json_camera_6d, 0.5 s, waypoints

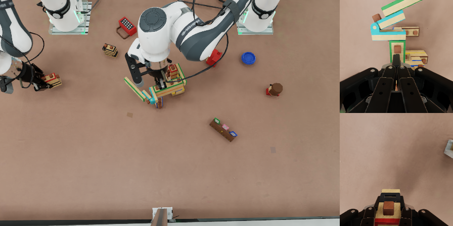R -563 -138 1052, 24 21 95, -41 -86 30, 32. L -45 -119 892, -1 32 95, -35 -89 30, 1. Camera 1050, 2 -32 -95
{"right": {"position": [-0.563, -0.138, 1.052], "rotation": [-0.877, 0.465, 0.124, -0.414, -0.861, 0.295], "gripper": 0.032}, "left": {"position": [-0.045, -0.119, 0.892], "rotation": [-0.937, 0.328, -0.120, -0.349, -0.888, 0.298], "gripper": 0.001}}

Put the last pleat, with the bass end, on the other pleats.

{"right": {"position": [-0.489, -0.212, 1.051], "rotation": [-0.436, 0.900, -0.026, -0.894, -0.430, 0.125], "gripper": 0.000}, "left": {"position": [-0.045, -0.119, 0.892], "rotation": [-0.937, 0.329, -0.120, -0.350, -0.888, 0.299], "gripper": 0.000}}
